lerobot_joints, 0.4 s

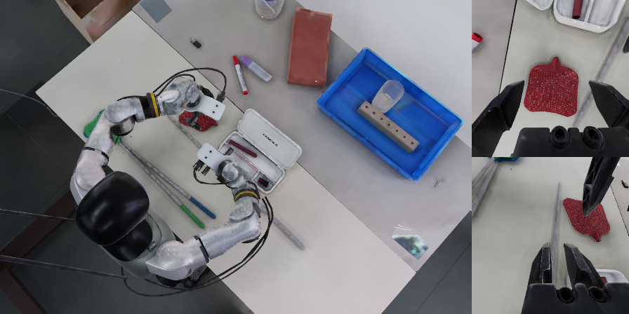R joints -86 -37 123 19 67 -28 19, 290 31 40, 9 79 -61, 98 4 19, 16. L joints -76 37 -64 33 -14 40 -64, 369 100 60, 12 -26 -96, -96 -26 -5, 79. Camera 65 -269 1431, 19 16 -97, 65 -76 1
{"right_j1.pos": -86.0, "right_j2.pos": -36.9, "right_j3.pos": 123.3, "right_j4.pos": 18.6, "right_j5.pos": 67.2, "right_j6.pos": -27.9, "right_j7.pos": 18.8, "right_grip.pos": 20, "left_j1.pos": -76.1, "left_j2.pos": 37.3, "left_j3.pos": -64.3, "left_j4.pos": 33.3, "left_j5.pos": -13.7, "left_j6.pos": 40.5, "left_j7.pos": -64.3, "left_grip.pos": 98}

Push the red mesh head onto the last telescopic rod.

{"right_j1.pos": -82.9, "right_j2.pos": -38.6, "right_j3.pos": 120.1, "right_j4.pos": 16.3, "right_j5.pos": 67.0, "right_j6.pos": -26.5, "right_j7.pos": 15.4, "right_grip.pos": 18, "left_j1.pos": -79.5, "left_j2.pos": 30.7, "left_j3.pos": -66.9, "left_j4.pos": 42.1, "left_j5.pos": -11.1, "left_j6.pos": 36.4, "left_j7.pos": -66.4, "left_grip.pos": 100}
